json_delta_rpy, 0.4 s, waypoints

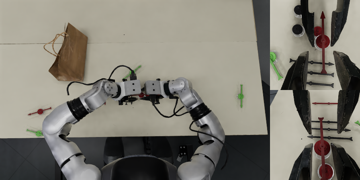R 275 -21 49, -8 81 -58, 100 8 -3, 23. L 277 7 66, 4 -60 -80, -100 -9 2, 33. Camera 149 7 860, 18 0 -98, -2 -100 0

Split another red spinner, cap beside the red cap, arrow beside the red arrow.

{"right": {"position": {"x": 2.2, "y": 1.7, "z": 3.6}, "rotation": {"roll": 0.5, "pitch": -0.6, "yaw": -0.1}, "grip": 0.00}, "left": {"position": {"x": -1.9, "y": -0.3, "z": -2.2}, "rotation": {"roll": 0.5, "pitch": 0.4, "yaw": -0.1}, "grip": 0.42}}
